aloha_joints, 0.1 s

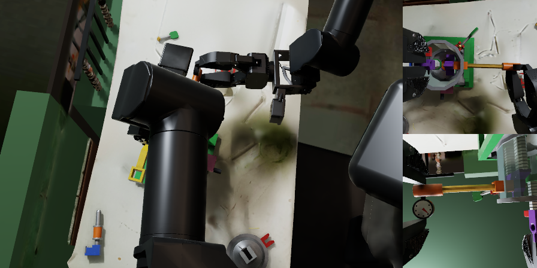R joints 117 -109 -60 -135 1 52 -60, 423 -226 187, 97 24 -2, 4 -5 100, 52. L joints -115 12 -102 -93 75 69 -36, 428 -36 268, -1 -15 -99, -100 -1 1, 5. Camera 304 198 1105, 8 -29 -96, -97 -26 0
[-2.011, 0.203, -1.786, -1.615, 1.305, 1.210, -0.625, 0.06, 2.047, -1.902, -1.049, -2.365, 0.015, 0.912, -1.045, 0.63]

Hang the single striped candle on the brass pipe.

[-1.996, 0.202, -1.790, -1.614, 1.303, 1.204, -0.612, 0.00, 2.047, -1.902, -1.049, -2.365, 0.015, 0.912, -1.045, 0.46]
